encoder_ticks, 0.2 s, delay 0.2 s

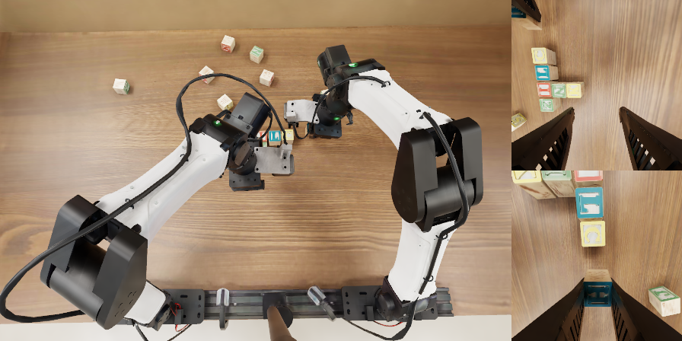R joints 14 125 93 -54 -11 -74, 408 -113 47, 3 22 -98, 100 -3 2, 29. L joints -32 101 69 -47 11 56, 286 33 95, 7 -27 -96, -100 -2 -7, 57. Camera 65 30 786, 31 0 -95, -2 -100 -1
2208,3468,3107,1435,1919,1206,29,1682,3195,2838,1511,2169,2690,57

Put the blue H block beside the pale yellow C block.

2217,3498,3119,1439,1901,1179,22,1683,3177,2822,1525,2179,2689,58
